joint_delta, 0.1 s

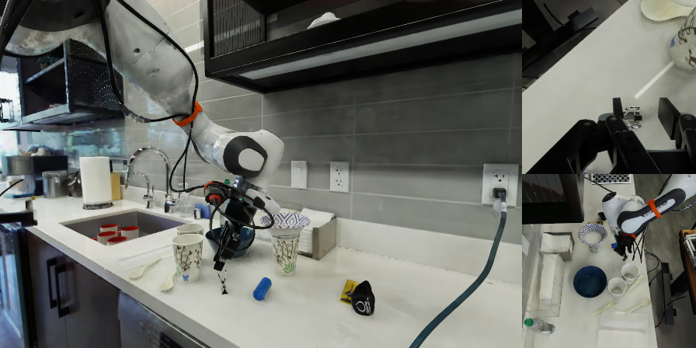R joints -1 13 2 -116 15 111 29, 499 68 79, -32 26 -91, 58 82 3, 40. Camera 113 -433 359, 74 67 -9, 67 -74 -1

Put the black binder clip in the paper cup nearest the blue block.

R502531498531477482486499
